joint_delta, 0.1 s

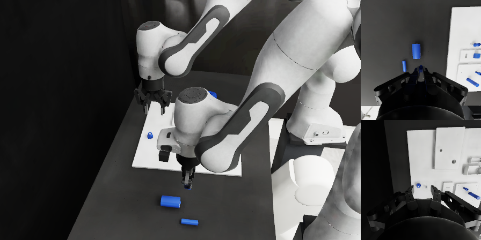R joints 19 21 -10 -118 8 139 48, 581 -143 120, -1 3 -100, -100 -2 0, 50. L joints -18 0 6 -153 -3 155 -55, 415 161 102, 2 -3 -100, 0 -100 3, 9. Camera 345 798 880, 11 -76 -64, -99 -15 0

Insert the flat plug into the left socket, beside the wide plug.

R486448479406478541472500 L471525472546524466412492
